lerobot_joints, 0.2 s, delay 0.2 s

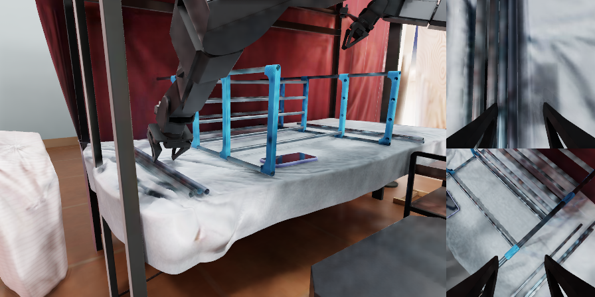R joints -84 59 70 -86 -93 23 72, 508 -284 366, 36 44 -82, 77 -64 0, 53. L joints 47 -60 -74 71 79 14 -31, 499 486 27, 53 8 -85, 4 -100 -6, 51. Camera -186 717 210, 83 -51 -22, -52 -85 -1
{"right_j1.pos": -84.3, "right_j2.pos": 58.8, "right_j3.pos": 69.6, "right_j4.pos": -86.1, "right_j5.pos": -92.6, "right_j6.pos": 23.4, "right_j7.pos": 71.7, "right_grip.pos": 53, "left_j1.pos": 46.9, "left_j2.pos": -60.0, "left_j3.pos": -73.7, "left_j4.pos": 71.1, "left_j5.pos": 79.4, "left_j6.pos": 13.9, "left_j7.pos": -31.0, "left_grip.pos": 51}

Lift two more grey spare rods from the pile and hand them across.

{"right_j1.pos": -84.3, "right_j2.pos": 58.8, "right_j3.pos": 69.6, "right_j4.pos": -86.1, "right_j5.pos": -92.6, "right_j6.pos": 23.4, "right_j7.pos": 71.7, "right_grip.pos": 54, "left_j1.pos": 46.1, "left_j2.pos": -58.5, "left_j3.pos": -74.2, "left_j4.pos": 67.9, "left_j5.pos": 79.3, "left_j6.pos": 12.4, "left_j7.pos": -29.6, "left_grip.pos": 53}
